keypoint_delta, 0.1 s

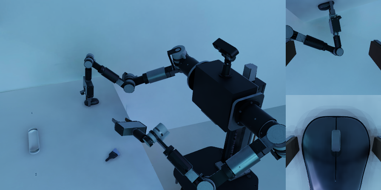R -379 1237 1726, -10 99 -4, -33 0 94, 73. L -125 1064 1311, -51 22 83, -85 -31 -44, 74. Base. Camera 1255, 0 56 83, 100 0 0

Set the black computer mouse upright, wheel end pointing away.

R501492500503500495500501503 L500500500504501502496498498 B500500500
